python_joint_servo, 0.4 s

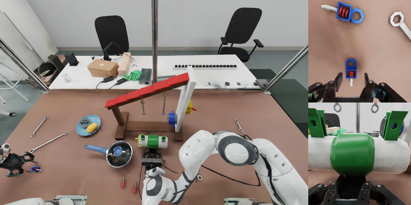R joints 29 68 53 -111 -129 73 143, 358 15 40, 95 -3 -30, -3 -100 0, 41. L joints 15 11 37 -149 -23 143 -8, 235 816 46, -4 -23 -97, 99 -17 0, 50. Camera 69 1 930, 63 0 -78, 0 -100 0
right.servo_j([0.499, 1.195, 0.927, -1.936, -2.251, 1.277, 2.494])
right.gripper.move(0.041)
left.servo_j([0.268, 0.188, 0.639, -2.602, -0.409, 2.503, -0.146])
left.gripper.move(0.050)

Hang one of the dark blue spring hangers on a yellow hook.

right.servo_j([0.499, 1.195, 0.927, -1.938, -2.251, 1.277, 2.494])
right.gripper.move(0.001)
left.servo_j([0.291, 0.186, 0.644, -2.610, -0.416, 2.502, -0.119])
left.gripper.move(0.049)
